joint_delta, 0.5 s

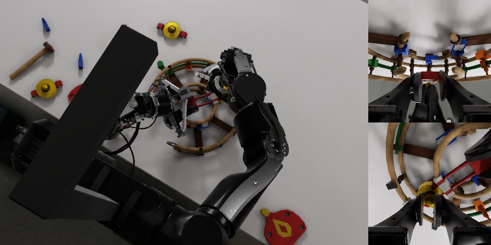R joints 59 6 -73 53 67 -27 -77, 365 -29 86, 3 -2 -100, -21 98 -3, 16. L joints -1 -17 30 98 -15 -11 38, 296 30 71, 61 -47 -64, 61 79 -1, 28. Camera 38 -107 1193, 18 11 -98, 53 -85 0

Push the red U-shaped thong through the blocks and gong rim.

R495500501510499495500496 L489505503490499496497497
